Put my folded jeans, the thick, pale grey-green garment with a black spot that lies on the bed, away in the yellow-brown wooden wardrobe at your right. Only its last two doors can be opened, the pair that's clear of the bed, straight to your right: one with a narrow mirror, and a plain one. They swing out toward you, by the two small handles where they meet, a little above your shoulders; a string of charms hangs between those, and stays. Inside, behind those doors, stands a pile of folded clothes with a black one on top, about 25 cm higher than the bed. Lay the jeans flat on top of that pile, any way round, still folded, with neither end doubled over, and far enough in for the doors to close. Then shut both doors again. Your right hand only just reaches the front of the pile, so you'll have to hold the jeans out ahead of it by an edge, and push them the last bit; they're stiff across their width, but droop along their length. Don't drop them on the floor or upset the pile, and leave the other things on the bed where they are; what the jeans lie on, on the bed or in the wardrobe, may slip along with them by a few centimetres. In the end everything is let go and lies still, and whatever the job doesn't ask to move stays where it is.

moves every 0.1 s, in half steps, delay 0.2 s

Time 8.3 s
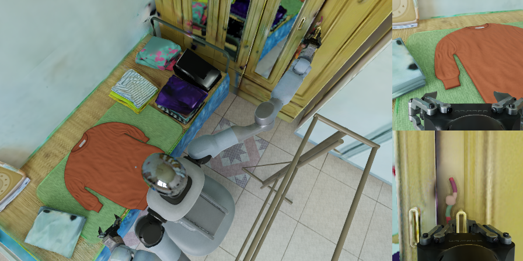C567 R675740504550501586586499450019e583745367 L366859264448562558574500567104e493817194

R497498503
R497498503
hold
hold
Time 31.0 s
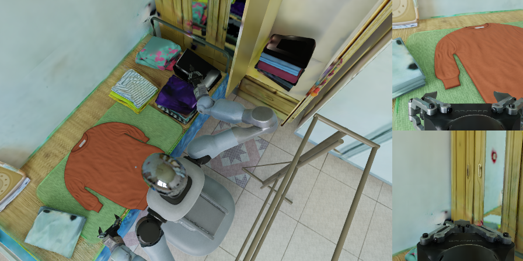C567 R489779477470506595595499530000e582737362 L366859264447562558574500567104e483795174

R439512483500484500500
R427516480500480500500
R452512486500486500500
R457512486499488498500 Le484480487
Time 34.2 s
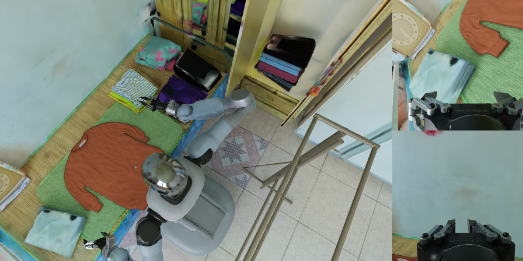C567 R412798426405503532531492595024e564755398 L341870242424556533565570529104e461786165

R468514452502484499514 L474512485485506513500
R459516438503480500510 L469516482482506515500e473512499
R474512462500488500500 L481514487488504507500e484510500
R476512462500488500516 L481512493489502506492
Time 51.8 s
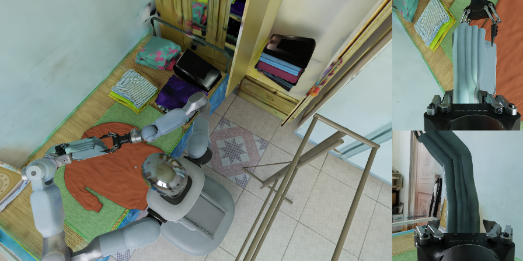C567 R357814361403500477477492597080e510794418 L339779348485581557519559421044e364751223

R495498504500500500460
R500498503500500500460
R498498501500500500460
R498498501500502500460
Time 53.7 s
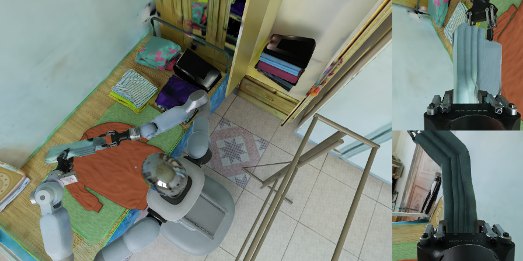C567 R358806365402499478480465592048e512789419 L342776342481555581512584446044e376762197

R509476514528502505490 L519520473534500506490
R508478516531502506490 L519526479532502507490
R508476516531502506490 L517528480532502507490
R510476518529502504490 L517532483532502504490
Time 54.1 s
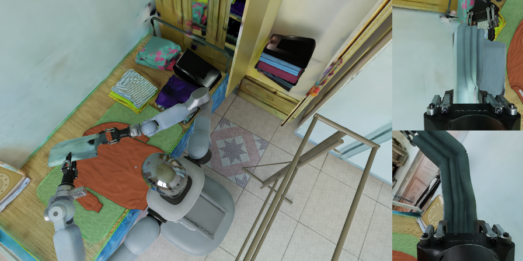C567 R359801367402499479483445582048e515785420 L345776337479529593506596472044e389767183

R508478516529502504490 L515536487532502504490
R508476516529502504490 L514538491532502504490
R508476516529502504490 L513540494533500502490
R508474516529502507490 L512542498533500502490
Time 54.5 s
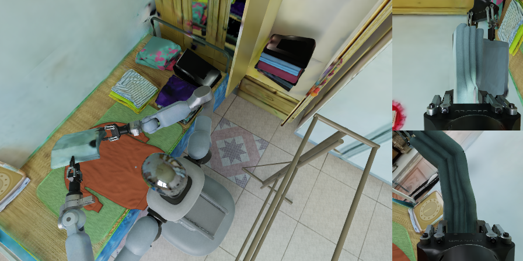C567 R361795370402500480486428568048e517781421 L348778335479501598499600498043e394768178

R510472518529502507490 L511544504532502504490
R510472518531502506490 L509546508532502504490
R508470516531502506490 L509546511533502502490
R507470515529502507490 L507544515531502503490
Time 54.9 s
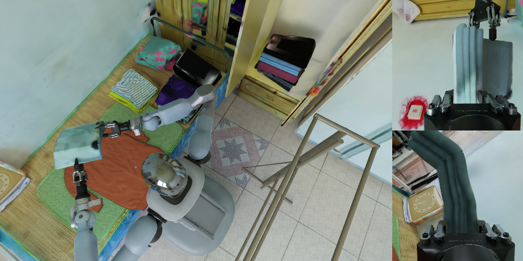C567 R363790374402500481490414550048e521777421 L350782335481474595494596526043e389771183

R507468515529500507490 L505544519532502504490
R507468515529500507490 L505544525532502504490e453582575
R509468514529502507490 L505546527532502504490e463590580
R509468511529500507490 L504538530532502504490
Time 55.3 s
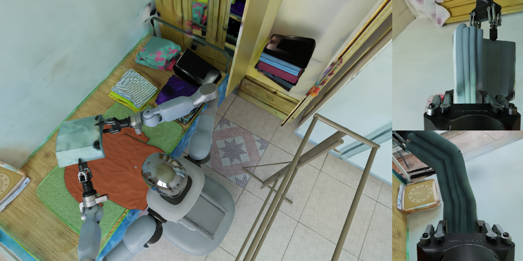C567 R364785377402500482494405530048e524774420 L351787338484449584490586550043e378782196

R508470509525500505490 L503534532527502504490
R505478503517500504490 L502528524518500503490
R506482501514500504490 L501522520514500501490
R504484499514498504490 L503518519513500503490e508554538
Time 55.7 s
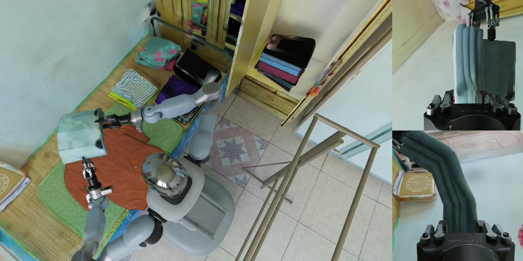C567 R365780380401500483497401514048e526772420 L352791343486431571488573568043e373797211

R503486500513498503490 L503516519511500501490e513554531
R503490497510498502490 L502516514508500501490
R502492496507498502490 L502512512506502501490
R502492496506498501490 L502510512506502501490
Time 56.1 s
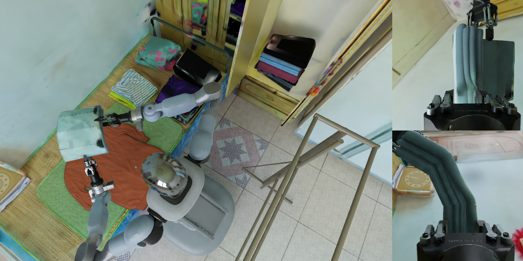C567 R366778382401500483499400505048e527771420 L352792346487425565487566574043e374806218

R503492497507500502490 L503510513506500501490e517542520
R503490497508500504490 L503512516508500501490e522550521
R503494495 L502512509
R502498493 L501510507
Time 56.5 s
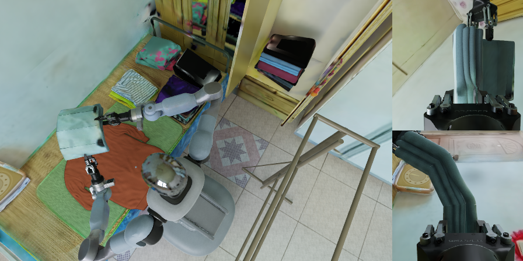C567 R366776382401500484500400500048e528770419 L352793347489421560486561578043e375811222

R502498493 L503506503
R502498493 L503506503
R501500494 L503506503
R501500494 L503506503
R501500494 L503506503
R501498494 L503504503
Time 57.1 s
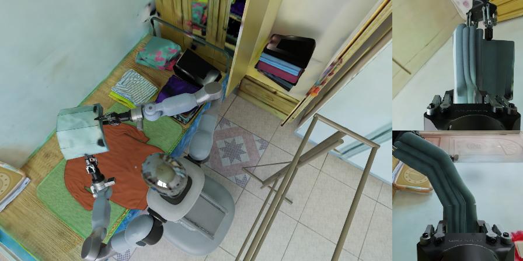C567 R366776382401500484501400499048e528770419 L352793348488420559487560579043e376814224

R501498494 L503502503
R501500494
R500500497
hold
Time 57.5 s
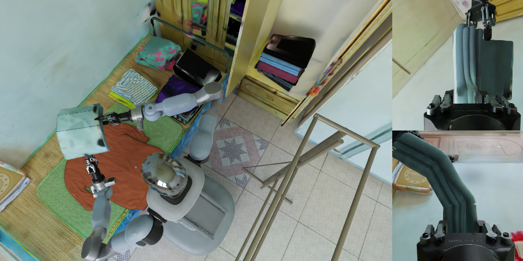C567 R366776382401499483501400499048e528770419 L352794348488421560487561578043e376814224

hold
L501500502500500500538
L501500502500500500538
L501500502500500500532
R497496513 L497500497498500501513
R499494514 L497500497
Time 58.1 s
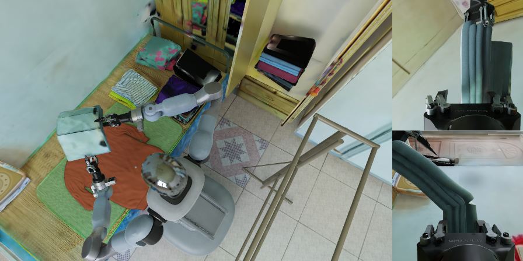C567 R367776380402500481500400500048e528770419 L353794349488421560487561578077e376814224

R499494508 L497502497
R499496506
R499498506
R500498503 L501518486
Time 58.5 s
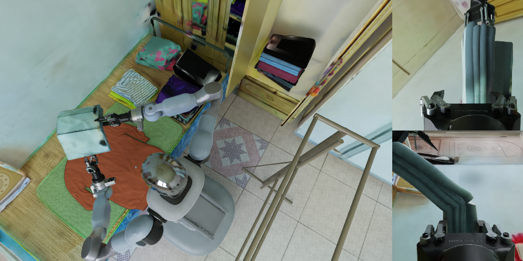C567 R366776381402500482500400499048e528770419 L352794349489421560487561578079e376814224

L504534473
L504546468e527528480
L504546468e535534479
L498546460496496495500
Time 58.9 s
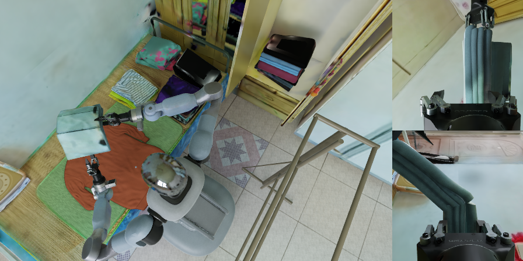C567 R366776381401500483501400499048e528770419 L354798345490421560487561578079e378815221

L501546455495496497500
L504542445486494496506
L507540440479492494506e538484414
L506528451483494496505e539490428
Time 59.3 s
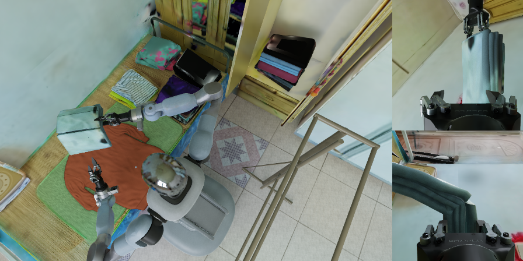C567 R366776381401499483501400499048e528770419 L354807336486424564486565575080e384817213

L506520448482494494508
L505520441475492492507
L505518446479494494505
L512518451481494493507e527450439
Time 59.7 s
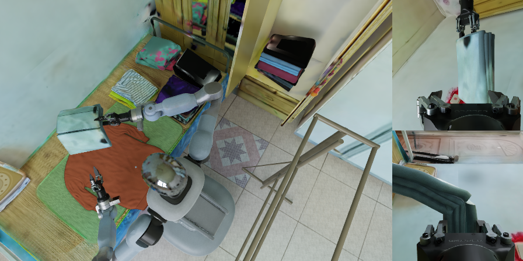C567 R366776381401499483501400499048e528770419 L354813324479436574485577562090e389810199

L509520451478492492506e527444439
L506518448479492494505
L504508473489496496500
L505508481490498498507
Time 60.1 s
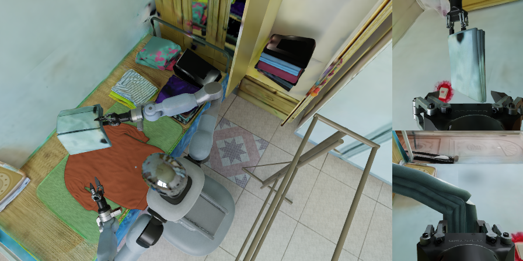C567 R366776381401499483501400499048e528770419 L356817314473448581486586550096e393798187

L504510476489498496506
L502512475489496496505
L505510481490496498500
L504508486492498496500
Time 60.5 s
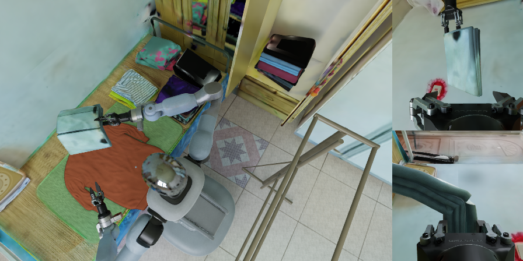C567 R366776381401499483501400499048e528770419 L356819309471455584486589543102e394791182

L503506487495498497500
L504506489496498498500
L501506489496498498500
L501506489496498498500
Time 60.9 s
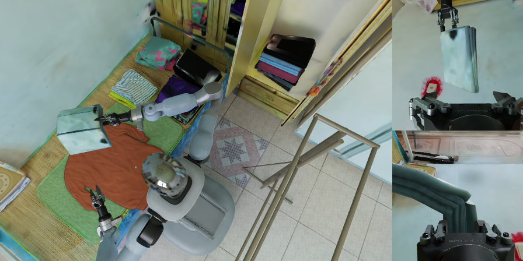C567 R366776381401499483501400499048e528770419 L356820307469459586487591539102e395786180

L501506489494498499500
L502504493
hold
hold
